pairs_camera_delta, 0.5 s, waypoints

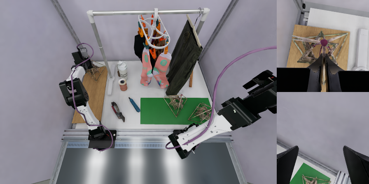R 535 -7 447, 88 -39 26, 47 76 -45, 86. L -413 -238 955, -10 -47 88, 99 -16 2, 4. Camera 865, -3 -49 -87

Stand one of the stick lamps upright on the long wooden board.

R: position x=+0 y=+0 z=+0 | L: position x=+2 y=+2 z=+6 rotation rx=-0.3 ry=+0.5 rz=+0.4 grip=-4
